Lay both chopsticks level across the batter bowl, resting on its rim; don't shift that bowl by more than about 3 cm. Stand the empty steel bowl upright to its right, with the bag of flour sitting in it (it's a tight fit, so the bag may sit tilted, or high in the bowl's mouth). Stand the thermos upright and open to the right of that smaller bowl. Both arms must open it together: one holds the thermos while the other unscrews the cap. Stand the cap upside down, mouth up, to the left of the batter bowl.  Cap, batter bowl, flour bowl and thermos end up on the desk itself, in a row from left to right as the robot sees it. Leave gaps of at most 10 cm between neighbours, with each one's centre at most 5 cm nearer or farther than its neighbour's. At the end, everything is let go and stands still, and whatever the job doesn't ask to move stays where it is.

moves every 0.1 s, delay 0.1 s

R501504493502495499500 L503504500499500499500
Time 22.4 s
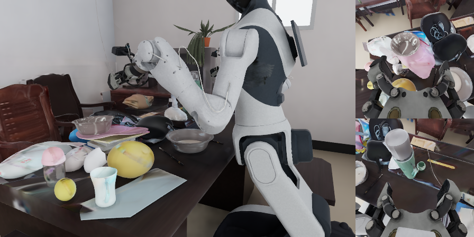C515 R551548693418557507510502599121e647556640 L441540531440555558569500572121e529555460

R502507486503491499500 L506507499498501499500
R503512479504487498491e521485497 L511514499497502498492e509489479
R504515474505483497491e526480498 L515519498496502497492e511485474
R506519471506482495489 L517523497494502496490
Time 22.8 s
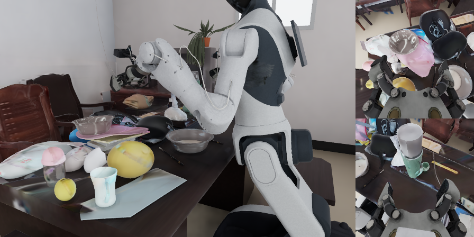C515 R551551686418557498494496600116e651553639 L444543531442557558570500571116e531553456

R505517472506482496494 L518522498495502496494
R504516471505482497492e516482501 L518521498495502496491e511489483
R504517472505482497494e517479504 L517521498495502496494e510485481
R504519472506481495491 L517522498495502496491
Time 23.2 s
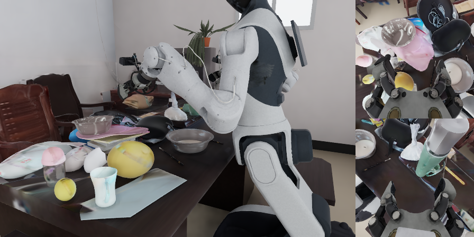C515 R553557674423561482468488594105e658545639 L450551530446564555572501569105e536550450

R502518472506481496494 L518522499495502496494
R504521471506481495491 L518521498495503496491e509490488
R505525467506478494494e508427528 L518521498496503496494e508487486
R503526465506477493492e494448527 L517522497495502496492
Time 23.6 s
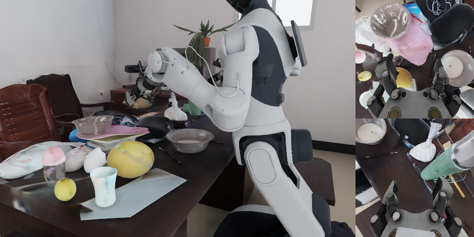C515 R553562665430565470446480582094e666525646 L457560529452570553575502567094e539546446

R502524468506479493494 L517521498495502496494
R499520471506481495491 L518521499495502496491
R497518472505481496494 L518521499495502496494e506489490
R496517473505481497491 L518521499496502496491e505487489
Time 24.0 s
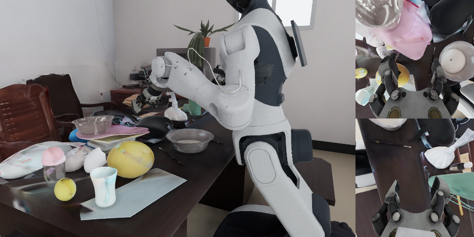C515 R553571653446573459424478561084e661511656 L464568529457576549576502565084e542544443

R495518474506481497494 L518521498495503497494
R493518474506481497491 L518522498495503496491
R492518473505480497494 L518521498495502496494
R492518474505480497492 L518521498495502496491
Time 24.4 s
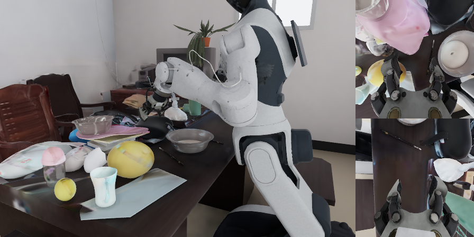C515 R550578643461579453410477537073e651508664 L470576528462581545578503562073e544540440

R491519476506481497494 L519521499496503496494
R490519476506481496491 L518521498496502496491e500490493
R489518476506480496494 L519521498495502496494e498489493
R486517478506480497491 L519521498495503496492
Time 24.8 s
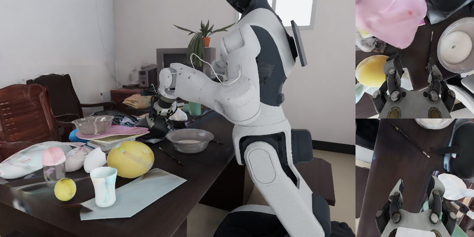C515 R547586633477584451403479509063e636508672 L477584527467585541580502560063e544538438

R483516481507480498494 L519521499495503496494
R485518480506480497491 L518521498495502496491
R486519479506480497494 L518520498496502496494
R485520478507481497492e432482498 L517520498496502496491
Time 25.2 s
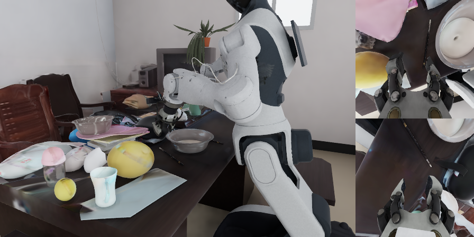C515 R541593625493589455403483480053e614504677 L484592526473589536582502557053e544537437

R485520478506481497494e429479492 L517521498495502496494e494495498
R486519482507480497491 L517521498495502496491e493495498
R485519482508480497494 L517520498495503497494
R487518480506482497491e440490475 L516518498496502497491
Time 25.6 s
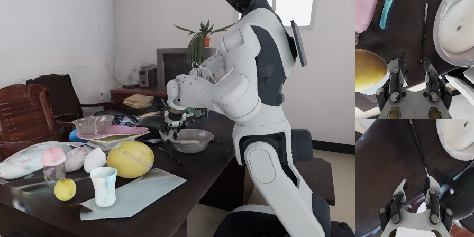C515 R536600618506592462410488458044e591500675 L490599526478592531584501554044e542536437

R488515482505485498494e447487473 L513515499497502497494
R490513490506487498500 L510513499497501498500
R494507494503492499500 L506507500
R496506494502495499494 L505506500499501498495e495497499
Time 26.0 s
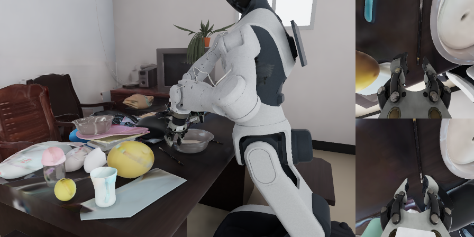C515 R531606612517594471421495438036e571496666 L495606525482595527585501552035e542537438

R496507494502495499494e476487479 L504506499499501499495e494496499
R496507494502494499500e473483475 L504506499
R496504499504494499500 L505505500499500499500
R496503498502496499500 L504505499
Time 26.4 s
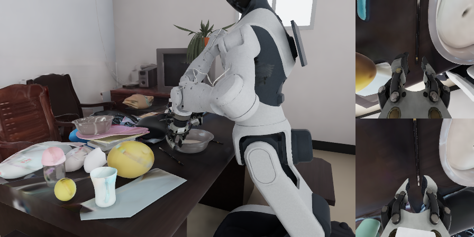C515 R529609609520595475427498432030e562493658 L498608525484595526586501551031e541536438

R497503497501496500500 L503504500499500499500
R497504498501497500500e485489481 L503503500
R498504496501497499500e483487478 L503503500499501499500e494497500
R497503501503496499500 L502504499e493496499
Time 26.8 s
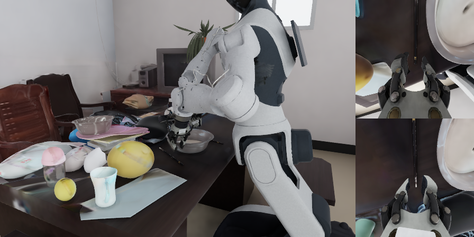C515 R528610607522595477430499429030e558491654 L499610525485596525586500551031e540536438

R498502499 L501502499
L500501500
Re497496495
Re497495495
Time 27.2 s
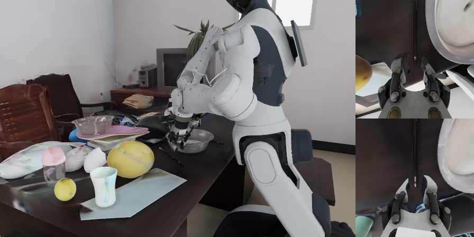C515 R528611607523595478432500427030e555490650 L499610524486596524586500550031e539535438

hold
hold
hold
R501505499 L500506501
R502511498 L499511502
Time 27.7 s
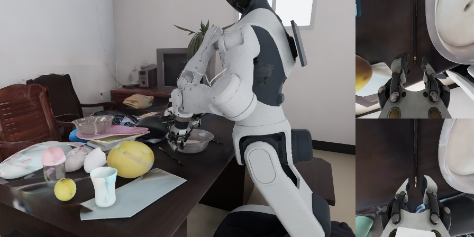C515 R528611607523595479432500427030e554490649 L499611524486596524586500550031e539536438

R504518496500500500492 L499517503500500500491
R505520495500500500492e491509491 L499519503500501500491
R505518496500500500495e491507490 L500518503500501500495
R503511499 L499509502
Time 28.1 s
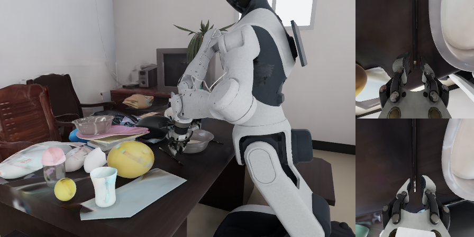C515 R529617606522595478431500427023e552493647 L499617525486596524587500550023e540539440

R503509499 L499507502
R502509498 L499508502
R502509498 L500509502
R502508498e494501491 L500507502
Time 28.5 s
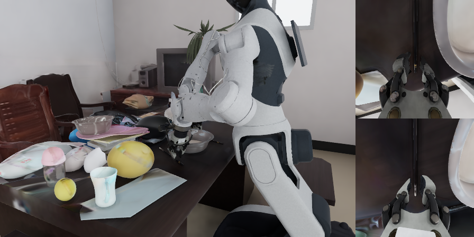C515 R529621605523595479432500427023e551495646 L498621526485596524587501550022e540541441

R502507499e494499490 L499506501
R502506500 L499505501
R500505500 L499505501
R501506499 L500505502
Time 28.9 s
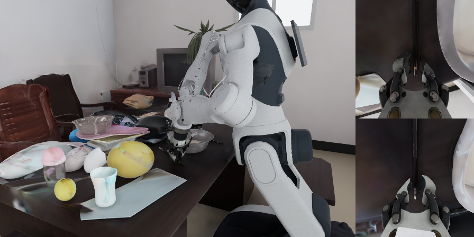C515 R530623605523595479432500427023e549495643 L498623526486596524587501550022e540542442

R501505499 L500504501
R501503499e496498493 L501503501
R501502499e496498493 L501502499
R501502500 L502502499
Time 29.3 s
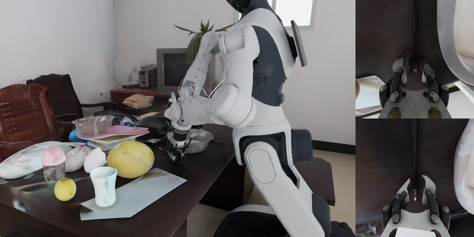C515 R530624604523595479431500427023e549496642 L498624527485596525587501550022e540543443

R501502500 L502502499
R501502500 L502502498
R501502500 L502502499
R501502499 L502502499
R500502500 L501502499
R500502500 L502502499
R501502499 L502502498
R501502499 L502502498
R501502500 L502502498
R501502500 L502502499
R501502500500500500478 L502502499500500499477
R500502500500500500477 L502502498499500499477
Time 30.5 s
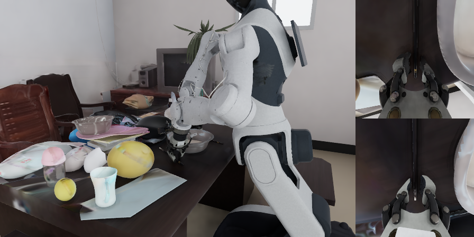C515 R530624604523595479431500427017e548496642 L497624527485596525587501550016e540543443

R500502499500500500489 L502501499499500499489
R500501500500500500495 L501500499500500499495
R501501500500500500495 L501500499500500500495
R501501500500500500495 L500500499500500500495
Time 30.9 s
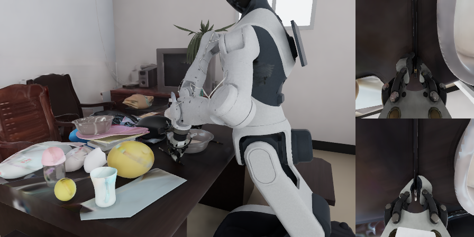C515 R530624604523595479431500427005e548496642 L498624527486596524587500550006e540543443

hold
hold
R501494500 L499494499
R501486501 L499487499
R501475502 L497476500
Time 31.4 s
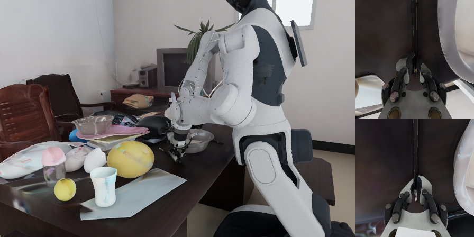C515 R531623604523595479432500427005e549494642 L498623526487596524587500550006e540542442

R500468502 L495469501
R499466501500501501495 L495466502501499501495
R498466500499502502495 L497466503501498501495
R496466497498503502495 L499467504502498500495
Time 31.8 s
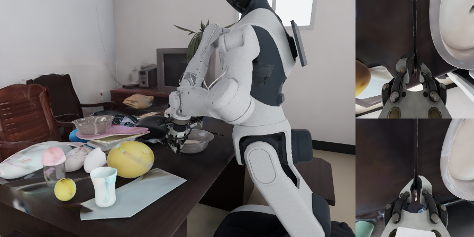C515 R531612605523595479431500428005e552485643 L498612526487596523586499551006e538538440

R495467495498504502495 L501468505503497499495
R491475485498504503495 L506473512503496499495e489492499
R487483477498504503495 L511479519502496499495e485498504
R487492472498503502495 L516488524502498499495
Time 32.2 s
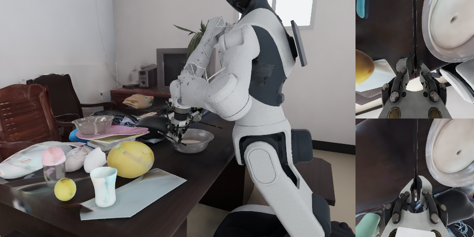C515 R528601601518595475427496432005e556477644 L500601528488596524582496556006e536536439

R487497471499502502495 L517494528503498499495
R493500482 L511496519503499499495
R494500483499501501495 L509496517503499500495e486500506
R492500482 L510498518502498500495e483500508
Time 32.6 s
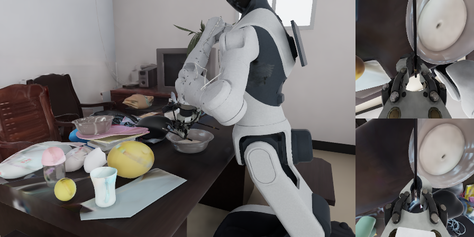C515 R524600591515595473425493434005e553478641 L506600536489596526580493559006e533541443

R492500480498501501495 L511498518501499499495
R495500489 L506497512
R496500491 L504497510e490498504
R495500490500501500495 L504498510e487496504
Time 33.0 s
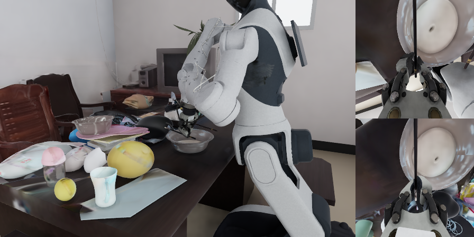C515 R522600586514595471424491436005e551479639 L510600541490596526579491561006e529542446

R496500490 L504498510501500501495
R497500492500501501495 L503498509
R497500493 L504498508502500500495
R499499494 L503497507e490494501
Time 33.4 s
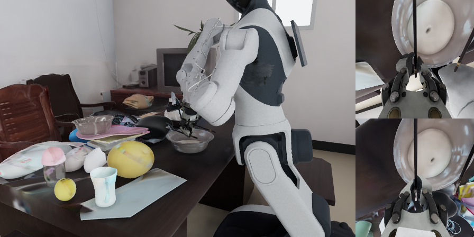C515 R520600583512595471423491437005e550480637 L511600543490596526578491562006e526542448

R498499494499500500495 L502497506501499500495e487493502
R497500495 L501497505
R498500494 L502498506
R500499495 L501498505
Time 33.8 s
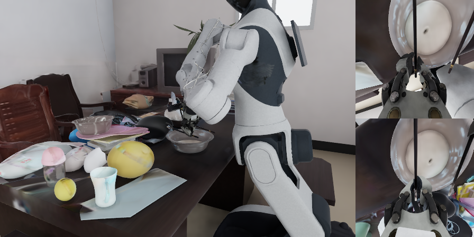C515 R519600581512595470423490437005e549481636 L513600545490596527578490562006e523541449

R500499498 L500498504e494496500
L499497503e495495499
L498498502
L498498502
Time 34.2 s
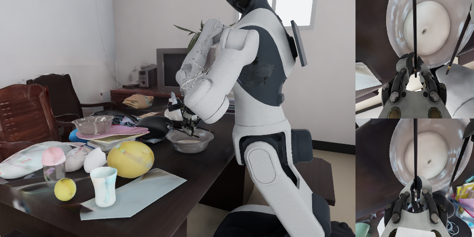C515 R519600580512595470423490437005e549481636 L513600545491596527578490562006e521541449

L498498502
L499498502
L499498502
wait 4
R500504500 L500505500
R500509500 L499509500
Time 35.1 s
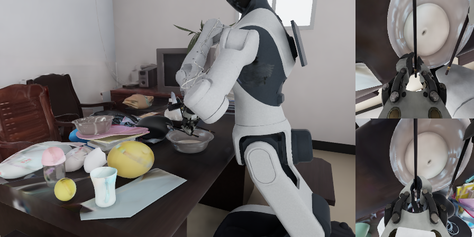C515 R519600580512595470423490437005e549481636 L513600546490596528578490562006e521541450

R501512500 L500512498
R502511501 L501511498
R501509501 L502510499
R501508501 L502509499e497497499
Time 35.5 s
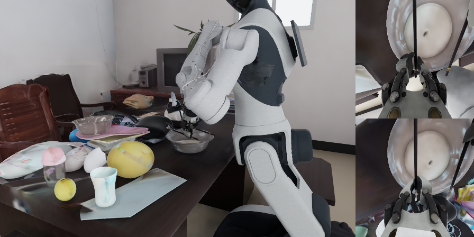C515 R519603579512595470423490437005e548483636 L512603546489595528578490562006e522541450

R501507501 L501508499e496496499
R501507501 L499506498
R500507502 L499506499
R500507502 L500506499
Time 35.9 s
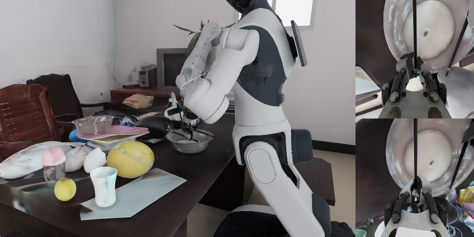C515 R519606580512595470423490437005e547485635 L512606546490596528578490562006e521541450

R501504501500501500520 L501505499500500499520
R501502500500501500520 L502503499500500499520
R501501500500500500515 L501502498500500500515
hold
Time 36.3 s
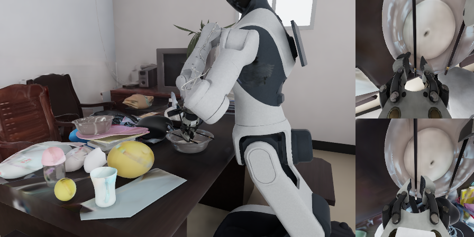C515 R519607580512595470422490438023e547486635 L512607546490595528578490562023e522541450

hold
hold
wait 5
R500492501 L500492500
R500483501 L500485500
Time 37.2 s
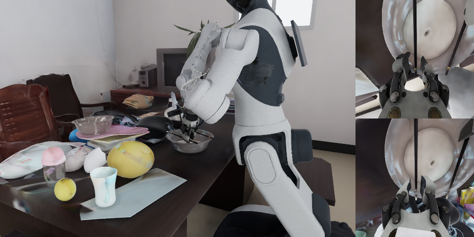C515 R519607580512595470423490438024e548485636 L513607546490596528578490562024e522541449

R500473505498504501500 L496475501500499500500
R502469509496506503500 L493470500501498500500
R505478519493511505509 L486470498502496501500
R509487524490515505509 L481473494501495500500
